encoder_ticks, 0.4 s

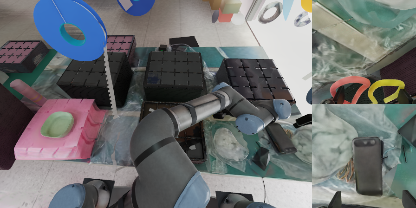R joints -113 -88 -114 -68 90 148, 363 -623 181, 0 0 -100, -16 99 0, 87. L joints -144 -142 -56 -80 127 83, 480 -278 88, 42 45 -79, -66 75 7, 78. Camera 76 -1 764, 53 9 -84, 8 -100 -5
767,1047,749,1277,3073,3735,87,408,433,1410,1134,3495,2992,78

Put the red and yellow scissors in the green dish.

767,1047,749,1277,3073,3735,88,395,460,1438,1071,3494,2976,38
